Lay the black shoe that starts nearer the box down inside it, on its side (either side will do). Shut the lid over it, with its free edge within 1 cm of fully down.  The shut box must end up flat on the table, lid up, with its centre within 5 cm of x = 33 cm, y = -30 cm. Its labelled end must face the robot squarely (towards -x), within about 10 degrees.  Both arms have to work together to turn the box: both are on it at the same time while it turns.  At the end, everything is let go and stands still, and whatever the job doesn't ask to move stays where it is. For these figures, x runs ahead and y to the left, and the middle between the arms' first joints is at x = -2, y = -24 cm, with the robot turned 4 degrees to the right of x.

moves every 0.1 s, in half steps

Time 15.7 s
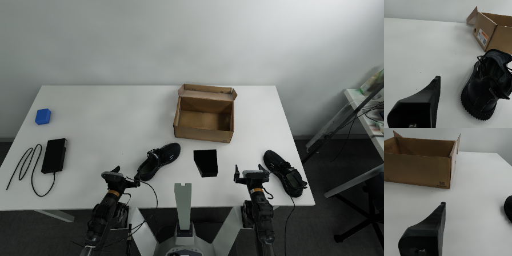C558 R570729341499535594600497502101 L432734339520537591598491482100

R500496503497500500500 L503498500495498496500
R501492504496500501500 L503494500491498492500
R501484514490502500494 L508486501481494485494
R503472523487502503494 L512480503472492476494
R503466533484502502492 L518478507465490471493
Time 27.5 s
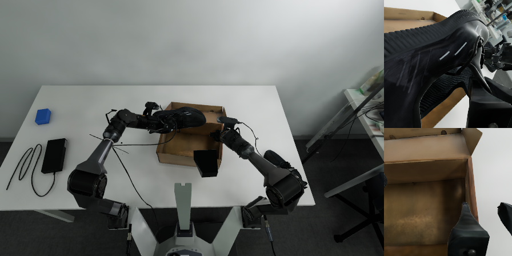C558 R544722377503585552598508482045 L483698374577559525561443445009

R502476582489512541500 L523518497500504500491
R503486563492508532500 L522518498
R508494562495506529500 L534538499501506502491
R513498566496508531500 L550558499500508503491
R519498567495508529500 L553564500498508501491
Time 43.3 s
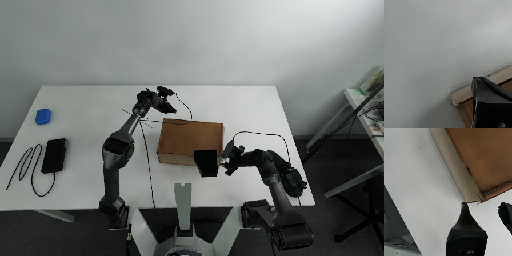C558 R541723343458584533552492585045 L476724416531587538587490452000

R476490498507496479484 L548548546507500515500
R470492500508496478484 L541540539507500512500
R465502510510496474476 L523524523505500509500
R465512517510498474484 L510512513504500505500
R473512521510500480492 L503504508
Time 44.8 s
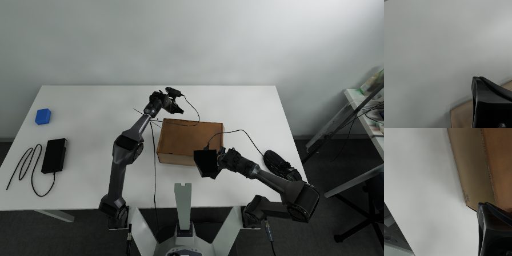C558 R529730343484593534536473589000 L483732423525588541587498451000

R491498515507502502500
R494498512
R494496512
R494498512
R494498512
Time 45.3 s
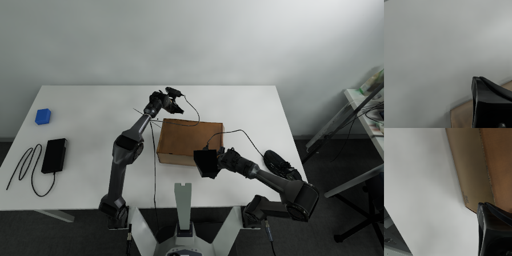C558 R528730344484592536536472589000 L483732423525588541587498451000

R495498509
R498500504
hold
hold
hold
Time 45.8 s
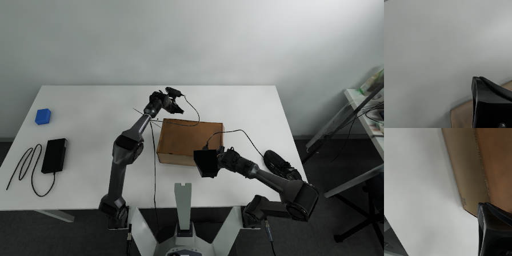C558 R527729345483591537537471588000 L483732423525588541587498451000

hold
R501514504 L499512498
R501526507 L498526497
R500544513 L494544489
R505556519 L489552483497500502500
R507548522 L490538480
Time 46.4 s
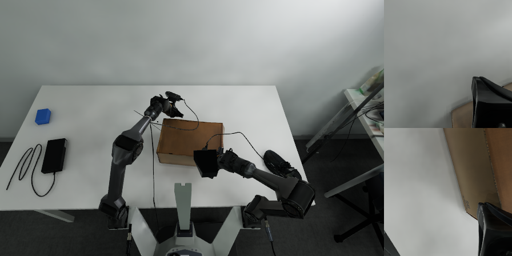C558 R527736346483591537538471588000 L482740421524589540588498452000

R507532522 L491520479
R512516521500500500500 L484504477
R516508518 L478502472500504500500
R525504519497504500500 L465506459
R531502524498508501500 L457508447494506502500
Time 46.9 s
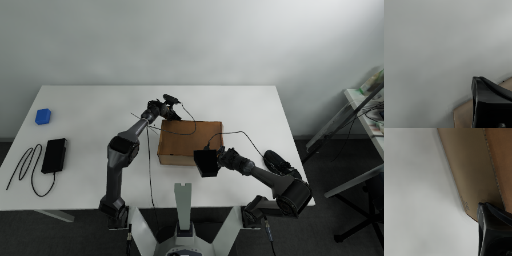C558 R531739351484592537538471588000 L479739417525587543587499451000

R539502533497510502500 L450512435491504502500
R542500541497510502500 L444516424490506503500
R540498548498508504500 L447516415490506503500
R534494554499508506500 L452518408490506503500
R523492546501506504500 L464520424490504503500
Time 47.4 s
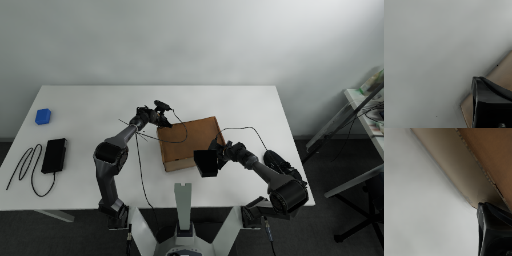C558 R540741358487593535544474586000 L469737405526587542586499449000

R518490552501508504500 L473522420488506501500
R518490559501508504500 L477522409487506503500
R517490558502508506500 L480524409487506503500
R512490561502508506500 L487524401485506504500
R507492565499510506500 L495526395485506504500
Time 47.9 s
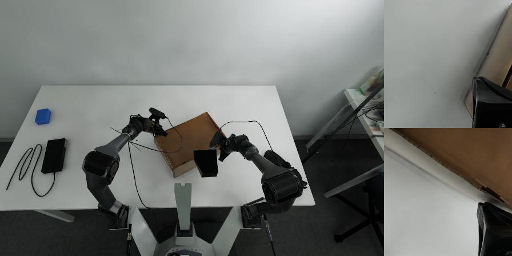C558 R544741369488593535549475584000 L464737392526588541585500447000

R505490565499510506500 L500526396487506503500
R500490566499510506500 L509526394485508504500
R497492568499510506500 L515526392485506504500
R495492562499508506500 L514524401485506504500
R487492565499510506500 L518524400485506504500
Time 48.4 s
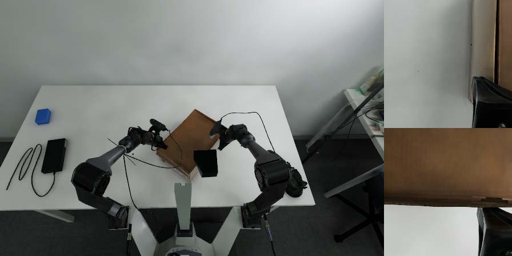C558 R545741382489593535554476581000 L466737375527589537582499443000

R480492569498512507500 L523520399487506503500
R482492555498510507500 L519518417490504503500
R477492556498510507500 L522514420490504503500
R470492559498510504500 L526512419490504503500
R462492565498512504500 L532510417490506503500
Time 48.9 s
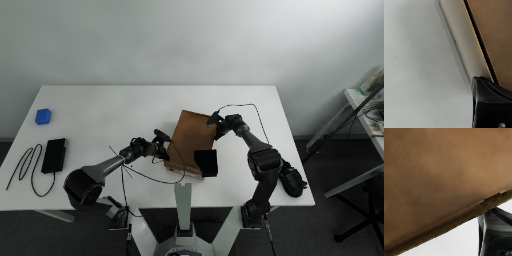C558 R541741396489593535561478576000 L472739360527590533580498440000

R460494559498512504500 L533510421491504505500
R458494547496508505500 L529508432492504503500
R461496538495508504500 L526508442494502505500
R465496527497506502500 L520506457495502504500
R471498518 L514506466
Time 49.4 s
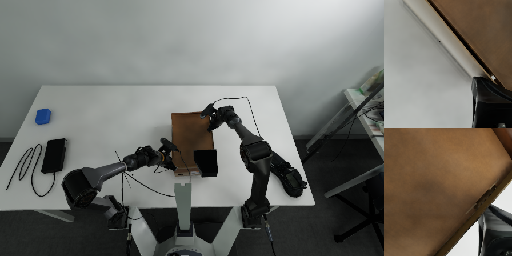C558 R535741405490593535566480572000 L479739349527592530579497438000

R486494508 L497500477
R500488503 L485496484
R520462500 L466468486
R534434501 L452446487
R544404501498500501540 L446420486496500505540
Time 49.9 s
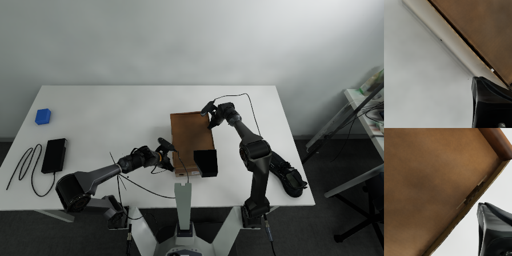C558 R537737407491594534566480572005 L476733347527591530579497438005

R542382498500500503540 L450402488497500502540
R528398494501500504540 L462422487497500502540
R517426489501498504529 L473448485494502502529
R507458489500498503515 L483478488494502502516
R501474492500498503505 L490492490494500502505
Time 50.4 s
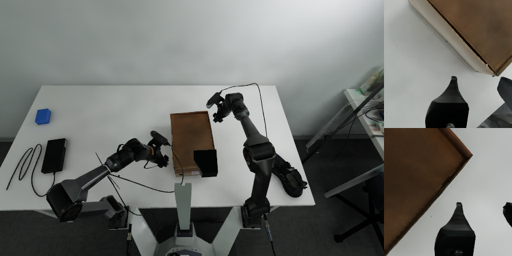C558 R542723408491594534567480572059 L471720346527592530578497438059

R499480493 L493498491
R499482496 L494500492
R499482496 L495500494
R499482496 L495500494
R499484496 L496500495
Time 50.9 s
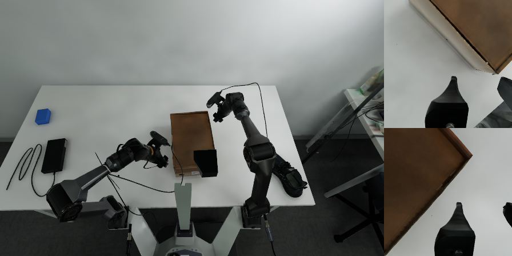C558 R542722408491594534567481572059 L470720346526592529578497438059

R500488497 L498498497
R499494498
hold
hold
hold
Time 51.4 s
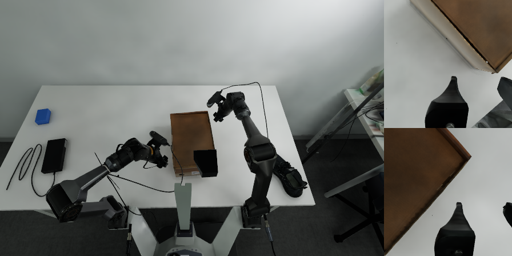C558 R542721407490593534567481572059 L470720345526592528579497438059

hold
hold
hold
hold
hold
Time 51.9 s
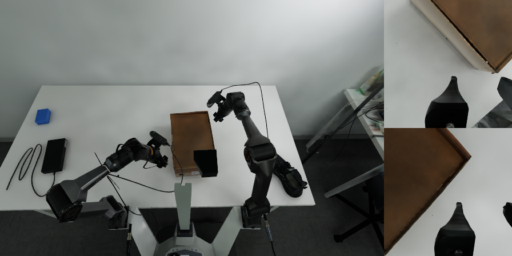C558 R542721407490593534567481572059 L470719345526592528579497438059

hold
hold
hold
hold
hold
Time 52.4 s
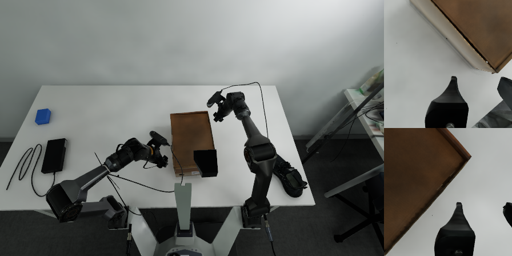C558 R542721407490593534567481572059 L470719345526592528579497438059

done
